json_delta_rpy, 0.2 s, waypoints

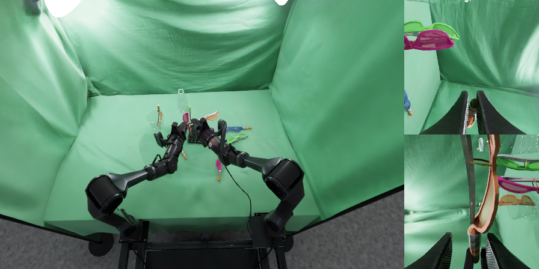R 381 17 230, 79 60 -16, -18 -3 -98, 28. L 379 65 224, 93 -34 -14, 16 6 98, 9. Camera -170 -18 1026, 53 0 -85, -2 -100 -2

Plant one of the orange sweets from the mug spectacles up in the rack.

{"right": {"position": {"x": 8.8, "y": 7.2, "z": -3.6}, "rotation": {"roll": -0.4, "pitch": 0.6, "yaw": 0.2}}, "left": {"grip": 0.00}}
